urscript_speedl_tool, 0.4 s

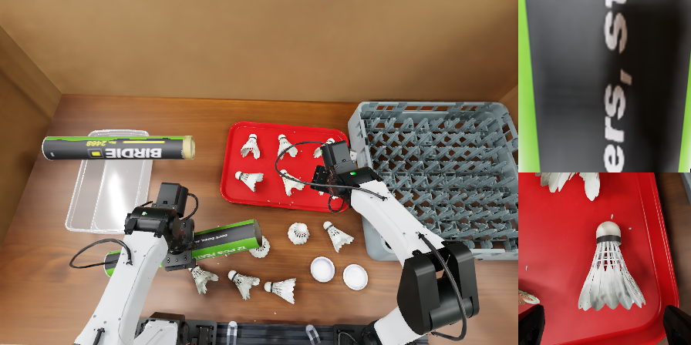R 223 792 325, 13 91 40, 96 0 -30, 75. L -173 768 128, 5 100 -2, -15 3 99, 67. Camera 891, 1 91 41, 100 -1 0

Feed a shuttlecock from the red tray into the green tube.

speedl(in_tool([0.000, 0.000, 0.000, 0.00, 0.00, 0.00]), a=5) # right
rq_move(52) # right
speedl(in_tool([0.001, -0.001, 0.001, 0.00, 0.00, 0.00]), a=5) # left
rq_move(184) # left
